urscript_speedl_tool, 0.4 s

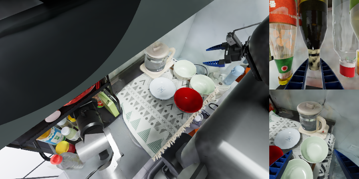R 403 553 541, -76 55 34, 40 -1 91, 102. L -266 577 301, -51 32 80, -84 1 -54, 27. Camera 771, 0 86 51, 100 0 0

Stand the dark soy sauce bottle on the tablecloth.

speedl(in_tool([0.000, 0.000, 0.000, 0.00, 0.00, 0.00]), a=5) # right
rq_move(0) # right
speedl(in_tool([0.000, 0.000, 0.000, 0.00, 0.00, 0.00]), a=5) # left
rq_move(218) # left
